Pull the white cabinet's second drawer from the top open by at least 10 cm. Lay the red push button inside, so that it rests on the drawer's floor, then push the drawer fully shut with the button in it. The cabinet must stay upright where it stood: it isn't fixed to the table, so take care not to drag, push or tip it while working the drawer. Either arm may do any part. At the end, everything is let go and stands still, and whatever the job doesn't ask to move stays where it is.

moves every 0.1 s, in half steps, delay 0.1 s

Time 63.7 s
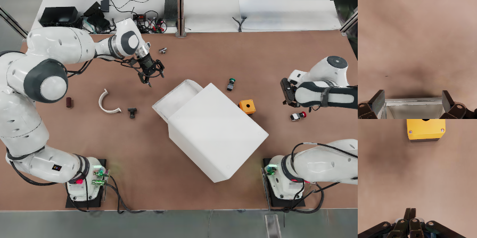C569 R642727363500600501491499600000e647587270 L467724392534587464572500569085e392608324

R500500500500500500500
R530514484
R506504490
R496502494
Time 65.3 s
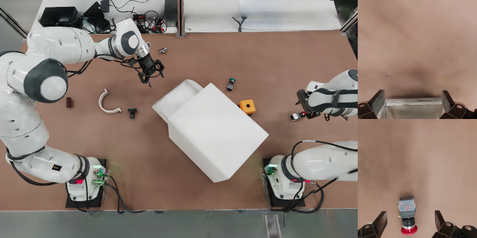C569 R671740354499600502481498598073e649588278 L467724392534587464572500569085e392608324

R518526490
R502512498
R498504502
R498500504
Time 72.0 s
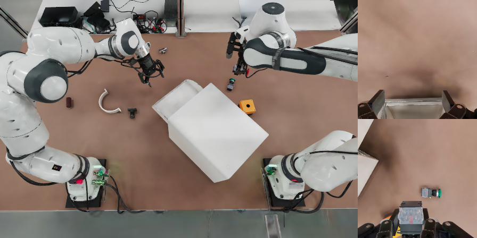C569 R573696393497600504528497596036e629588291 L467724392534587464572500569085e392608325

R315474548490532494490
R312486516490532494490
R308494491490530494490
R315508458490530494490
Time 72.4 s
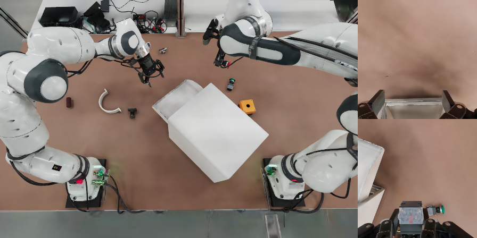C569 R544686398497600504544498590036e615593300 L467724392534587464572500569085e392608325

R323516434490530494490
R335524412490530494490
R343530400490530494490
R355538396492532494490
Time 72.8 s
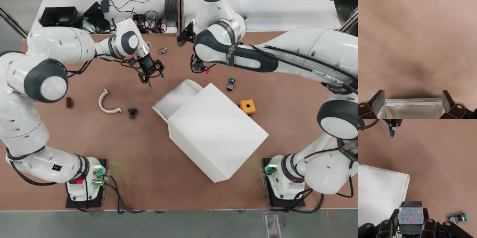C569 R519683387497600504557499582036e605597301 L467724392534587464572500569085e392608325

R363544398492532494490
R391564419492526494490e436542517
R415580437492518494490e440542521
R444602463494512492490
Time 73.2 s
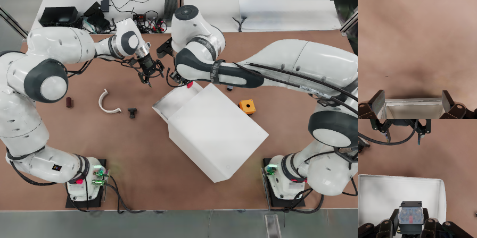C569 R500684370497600503568500573036e598599299 L467724392534587464572500569085e392608325

R462616483496508492490
R474628494498506494490
R480634494498504494490
R486628490498504494490
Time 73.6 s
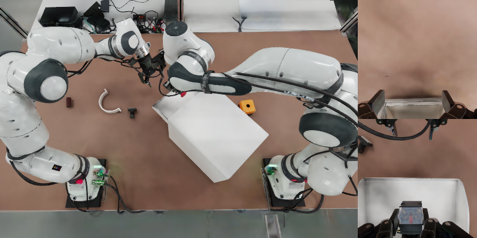C569 R494695366497600501571501570036e594602300 L467724392534587464572500569085e392608325

R490616488498504494490
R494596490498502494490
R496580492498502494490
R498570494498500494490
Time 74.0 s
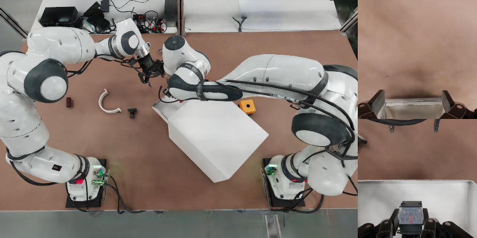C569 R493707364498600501572501569036e591605301 L467724392534587464572500569085e392608325

R498566496
R500568496
R500570496
R500564498
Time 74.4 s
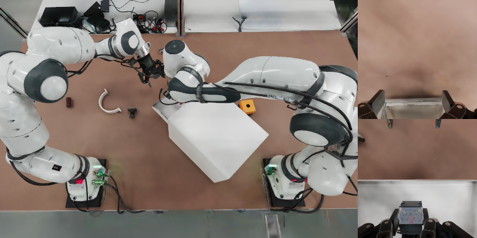C569 R493711364498600501572501569036e590605302 L467724392534587464572500569085e392608325

R498556498
R496548498
R496544498
R496542498
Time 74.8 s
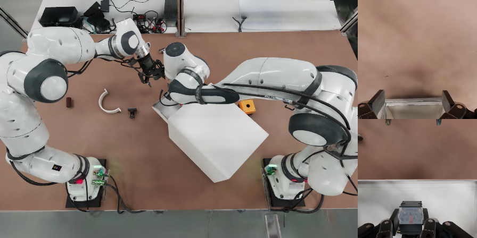C569 R493713364498600501572501569036e590606302 L467724392534587464572500569085e392608325

R496542498
R496540500
R496528504
R496514510
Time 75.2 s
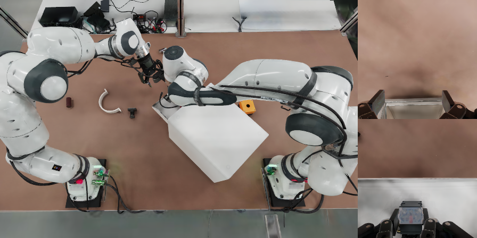C569 R493717362500600500572500570036e588607302 L467724392534587464572500569085e392608325

R498500510
R500502506
R504502504
R504502502
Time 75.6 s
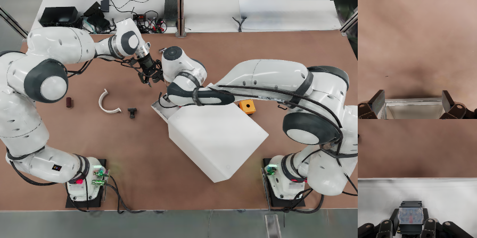C569 R492718364499600501572500569036e587608303 L467724392534587464572500569085e392608325

R506502500
R506502500
R506502500
R506502500
R506502500
R506502500
R506502500
R506500500
R504500500
R504502498500500500532
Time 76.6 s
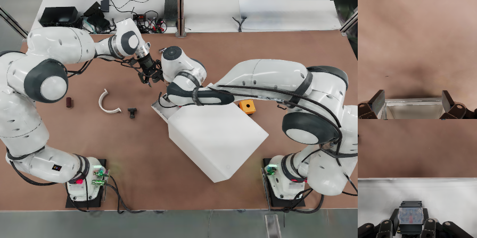C569 R492718364500600501572500569036e587608304 L467724392534587464572500569085e392608325

R504502498500500500532
R504502498500500500532
R502500498500500500525
R496492496500500502513
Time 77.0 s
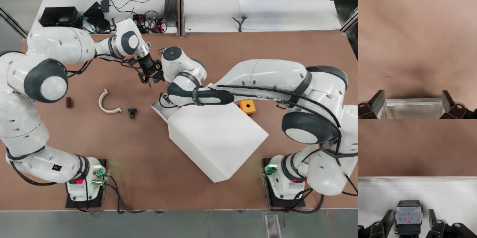C569 R494719364501600500572499569061e587609304 L467724392534587464572500569085e392608325

R492488496
R492486496
R492486496
R492488496
R494490494
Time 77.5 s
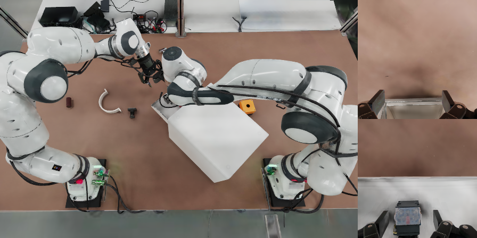C569 R494719364501600501572499569068e587609304 L467724392534587464572500569085e392608325

R496494496
R498498496
R498474500
R498448502
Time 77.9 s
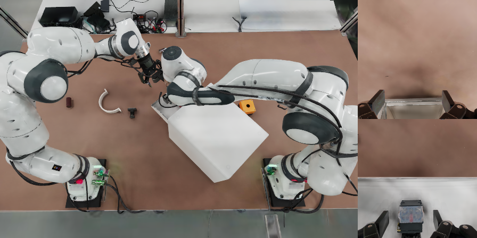C569 R493718364500600501572499570068e588608303 L467724392534587464572500569085e392608325

R498398508498502500513
R500356514498502500513
R527350546498502500517 L520498480
R557364577498502500505 L540498463
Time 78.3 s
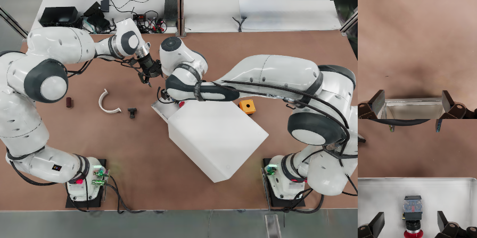C569 R492704365499600501572499569080e590606302 L467724392534587464572500569085e392608324

R593408607 L563496439
R614444628 L575494423
R622468634 L571496425
R622476632494498498500 L557496429
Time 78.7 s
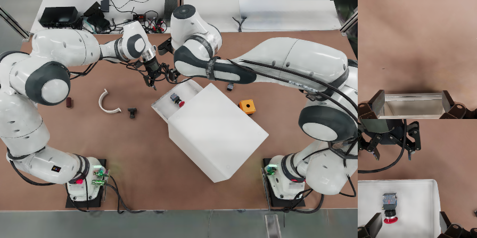C569 R505687381500600503573498568085e597602304 L476724385533587462574501568085e395608323

R612476619494496500500 L549492431502494498500
R603474611494496502500 L543490431500494496500
R573478583494496502500 L551486421500494496500
R549486559494498502500 L559486413500494494500
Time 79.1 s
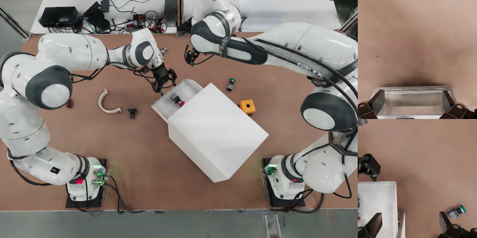C569 R524683401501600503573497568085e601602308 L485725376532587462574502568085e398608321

R518496528494498502500 L569486403500494494500
R498504510494496504500 L573484397498496492500
R488508502494496504500 L573484397498496494500
R488510502494496502500 L573484399498496494500
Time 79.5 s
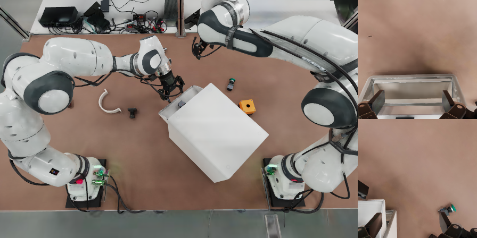C569 R530681406501600503573497568085e603602310 L496725364534585461573502568085e401607318

R488510502494498502500 L565484407500496494500
R488510502494498502500 L559484415500496494500
R490508504494498502500 L545486429498494492500
R494506506 L533488442496494492500
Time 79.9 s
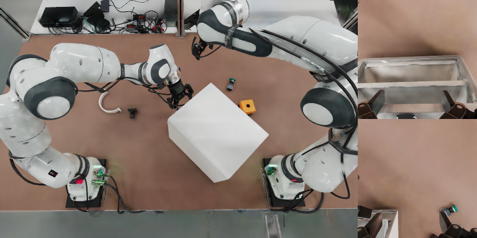C569 R529681405500600502573499569085e603602311 L508724351535584459574502567085e404606315

R498504508 L525490452496494492500
R502502506 L523492456496494492500
L525494456496496492500
L527496454496496492500
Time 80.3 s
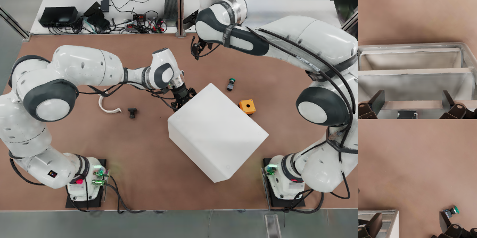C569 R528682406500600500572500569085e601603312 L512723346538582457573502568085e405606314

R502496496 L521498460496496492500
R502498496 L521496462496498492500
R502498496 L521496460496498492500
R502498496 L521496460496498492500
R502498496 L506500476498498494500
R502498496 L492504492498498494500
R502498496 L474508510498498494500
R502498496 L456512529
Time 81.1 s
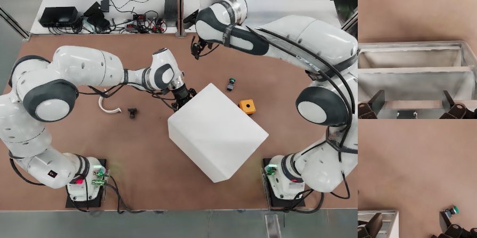C569 R528682407500600500572500569085e601604312 L513723345539582457572502569085e405606314

R502498496 L441490545504500498500
R502498496 L433468553508500502500
R502498496 L437432549514502508500
R502498496 L441400541518504512500
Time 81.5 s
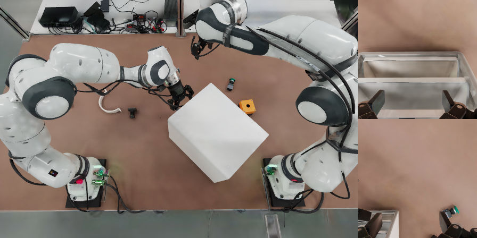C569 R528682407500600500572500569085e601604312 L507724352539582458571502570085e403606315

R502500496 L452396529518502512500
L458406521516500510500
R500502496 L468440510510498508500
L476472502506498506500
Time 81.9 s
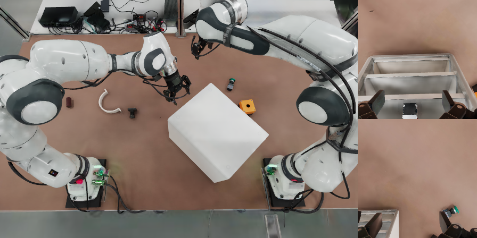C569 R528682407500600500572500569085e601603312 L502710358534587464573500569085e399601310

L482494498
L484504496
L484504496
L486504496
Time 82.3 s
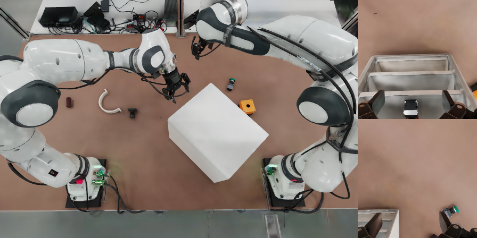C569 R529682406500600500572500569085e602603312 L501708358533588465572500569085e398600308

L486502496
L490500494
L492496496
L494494496
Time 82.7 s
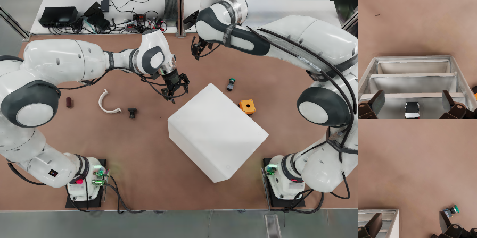C569 R528682406500600500572500569085e602603312 L500709358532588465572501569085e398600308

L496494500
L498496500
hold
hold
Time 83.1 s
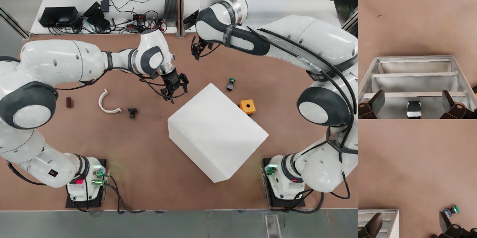C569 R528682406500600500572500569085e602603312 L499708357532589466572501569085e398599307

L504504502
L504502502
L504502502
L504502502
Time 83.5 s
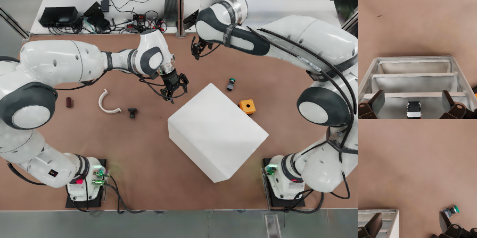C569 R528682406500600500572500569085e602603312 L499708357532589466572500569085e397598306

L504502502
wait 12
L504498500
L504498500
L502498500
hold
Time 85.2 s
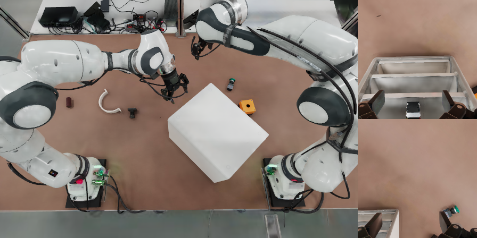C569 R528682406500600500572500569085e602603312 L500708358532589466572500569085e398599307

done
